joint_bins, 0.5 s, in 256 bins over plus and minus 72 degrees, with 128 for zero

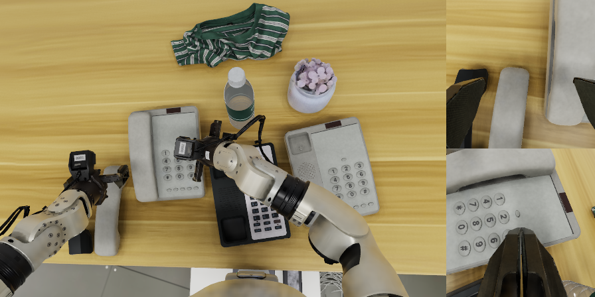R joints -50 -2 55 24 11 34 22, 318 132 101, 33 68 -66, 94 -17 30, 0. L joints -38 99 -78 -18 -106 9 23, 261 303 113, 58 10 -81, 11 -99 -4, 79. Camera 151 -9 700, 26 11 -96, 2 -99 -11

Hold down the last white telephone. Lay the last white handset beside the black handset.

128 128 128 128 128 128 128 0 132 104 141 123 130 123 165 255
